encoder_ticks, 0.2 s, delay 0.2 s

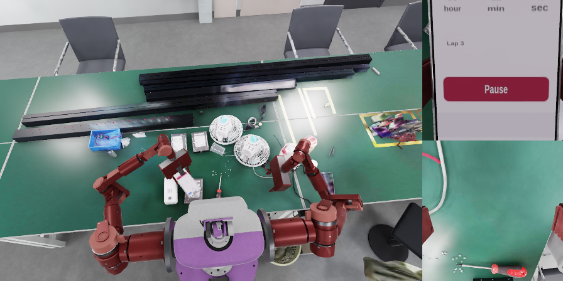R joints 131 -47 -105 -119 82 126 145, 295 -321 113, -2 22 -97, -100 5 3, 92. L joints 26 71 -26 -97 -87 104 72, 375 155 102, -29 -19 -94, -55 83 0, 81. Camera -98 21 1300, 50 -3 -87, -9 -100 -1
3543,1515,853,697,2985,3482,3697,92,2344,2860,1749,944,1058,3226,2864,81

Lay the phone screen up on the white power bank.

3410,1759,938,716,3061,3351,3590,69,2329,2824,1766,939,1034,3310,3175,40
